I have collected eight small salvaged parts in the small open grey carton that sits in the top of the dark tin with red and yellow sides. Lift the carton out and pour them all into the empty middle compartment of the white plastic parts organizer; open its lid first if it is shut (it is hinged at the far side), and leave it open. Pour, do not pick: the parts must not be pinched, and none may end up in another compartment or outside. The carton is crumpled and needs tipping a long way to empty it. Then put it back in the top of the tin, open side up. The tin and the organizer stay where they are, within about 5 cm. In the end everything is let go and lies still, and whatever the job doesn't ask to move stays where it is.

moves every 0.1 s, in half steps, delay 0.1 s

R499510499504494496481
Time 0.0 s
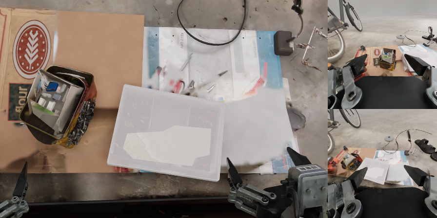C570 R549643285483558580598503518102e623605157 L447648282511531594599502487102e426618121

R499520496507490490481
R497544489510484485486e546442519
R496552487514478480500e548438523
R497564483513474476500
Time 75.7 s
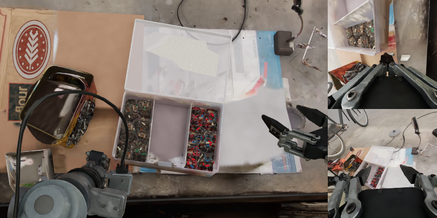C570 R566656307458559569591526533083e638583178 L486711292519588544488547412000e420636185

hold
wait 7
L500500497497498503500
L500498494497496503500
L502498490497494503500
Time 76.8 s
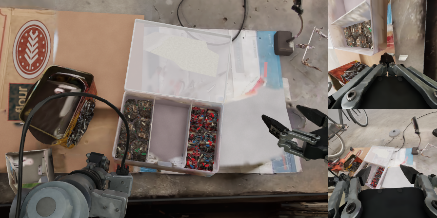C570 R566656307458559569591526533083e638583178 L486711291517589543488545412000e421636185

L499498487496492504500
L502498484496494504500
L502498487497496503500e521508485
L502498487497496500500e524510479
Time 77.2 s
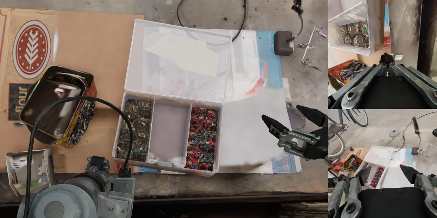C570 R566656307458559569591526533083e638583178 L486711288513590542490543410000e422637185

L504500484496496499500
L499498487497496503500
L502498487497496503500
L504498484497496500500e520506483
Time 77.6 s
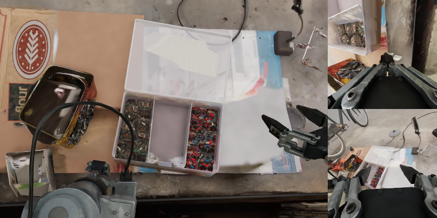C570 R566656307458559569591526533083e638583178 L486711285511591540493541409000e425638182

L502500484497496500500e523508480
L502500487
L499498493499496501500
hold
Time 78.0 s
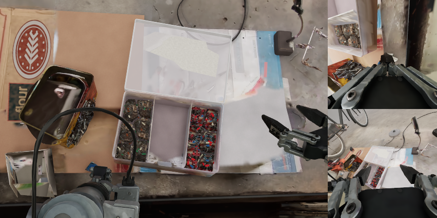C570 R566656307458559569591526533083e638583178 L486711283510592539495539408000e428639179

hold
hold
hold
L500494506503506500500
L498488510506512500500
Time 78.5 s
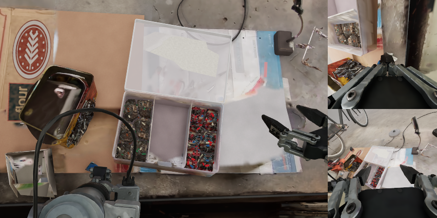C570 R566656307458559569591526533083e638583178 L487711283510591539493540409000e427639179

L491484520511518503500
L488482528517524503500
L484490532516526502500
L478498532514524503500
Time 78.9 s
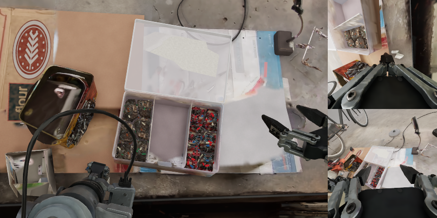C570 R566656307458559569591526533083e638583178 L485708287516588545478548415000e421637180

L473506532514520503500
L474510528511520503500
L479516515506512503500
L486518508
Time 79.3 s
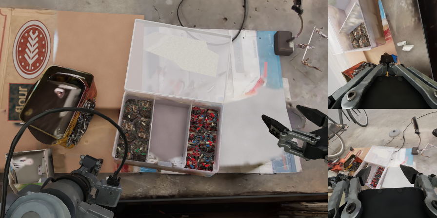C570 R566656307458559569591526533083e638583178 L481709292521584550467554423000e416635180

L492514494
L490508487497498500500
L487504484497496500500
L486498486497496500500
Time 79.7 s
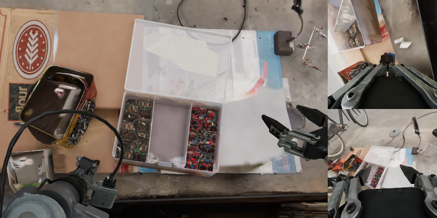C570 R566656307458559569591526533083e638583178 L480711291521584549468554422000e415634179

L487500481496492501500
L489500483493486501500
L493500484492484500500
L493498484492482500500
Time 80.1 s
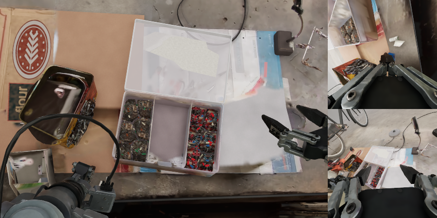C570 R566656307458559569591526533083e638583178 L478711287516587547474550417000e416635177

L492498483492482500500
L496500484493484499500
L496500493496490499500
L497500491496490499500
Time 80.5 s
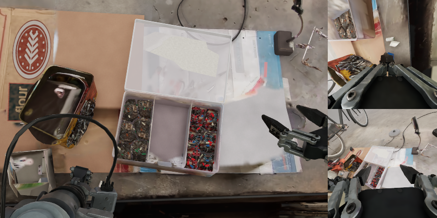C570 R566656307458559569591526533083e638583178 L477711284512589544483545413000e419636176

L494498489496488499500e523508486
L499498487496490499500e524508485
L499500490496490499500
L496498493496490499500
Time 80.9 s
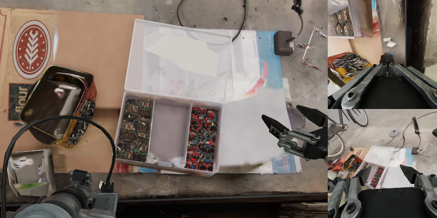C570 R566656307458559569591526533083e638583178 L476711282509590542490543410000e421637174

L499498496
hold
hold
hold
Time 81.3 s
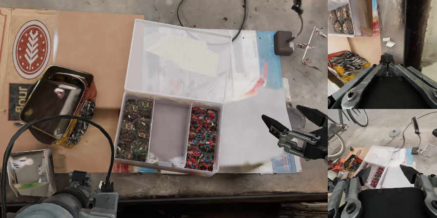C570 R566656307458559569591526533083e638583178 L476711281509591541492542409000e422637172

hold
L499490504506496497500
L497480508510490493500
L496468510516484485500
L494460511521478479500
L487464507523476480500e529496418
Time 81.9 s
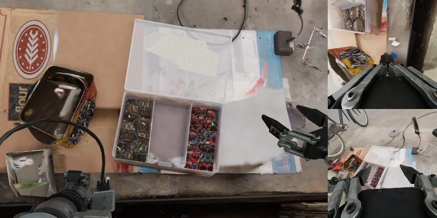C570 R566656307458559569591526533083e638583178 L475705284512584552506552415000e424637165

L486468503521476479500e536494420
L482470501521476479500
L477470503523476480500
L482474501521476479500
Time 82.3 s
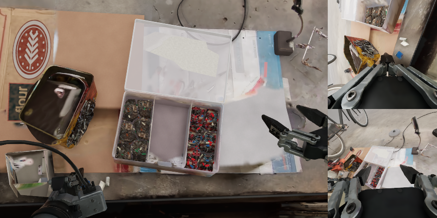C570 R566656307458559569591526533083e638583178 L472698285513572568528563428000e430635151

L480478500519476479500
L477480500517474478500e516486456
L476482498517474478500e507486465
L475488497514474480500
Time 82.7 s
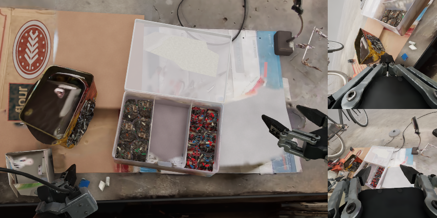C570 R566656307458559569591526533083e638583178 L468693286511560579551565444000e436633141

L476492493512472478500
L476494493512472475500e512490475
L472496494513472476500e497490483
L473500493510474479500
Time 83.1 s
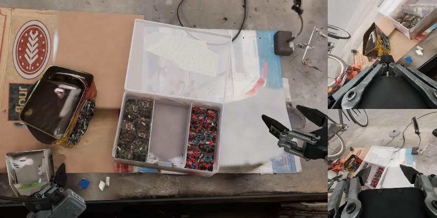C570 R566656307458559569591526533083e638583178 L463690286503550586571560463000e441631135

L479502490509474477500
L473500493509472475500e513494487
L472502491509472475500e500496492
L476500493509474477500
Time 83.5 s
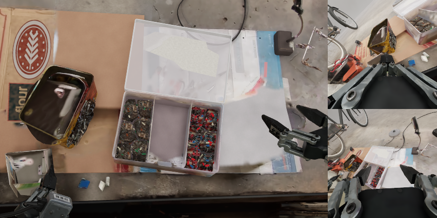C570 R566656307458559569591526533083e638583178 L458689285494544590586547483000e445630132

L479502490509474475500
L473502493509472475500e510498496
L469504491507472476500e494500500
L477500494509476477500
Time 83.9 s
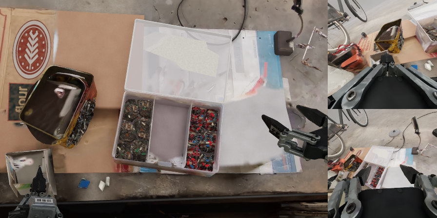C570 R566656307458559569591526533083e638583178 L452689283484540590595531503000e448629131

L479498496509476477500
L483502494506482486500e489502506
L486502494503486489500e469504508
L490500498504488487500
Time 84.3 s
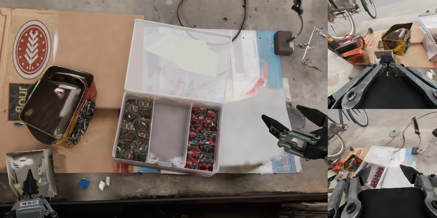C570 R566656307458559569591526533083e638583178 L449688282476539589597518518000e449629131

L492496500506486486500
L489500500506488489500e479504510
L486502497504488490500e462506512
L489500500504488490500
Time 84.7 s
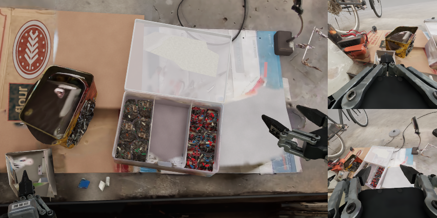C570 R566656307458559569591526533083e638583178 L446688282471538588596509528000e447630132

L499498501503492492500
Le489502506
Le483502505
hold
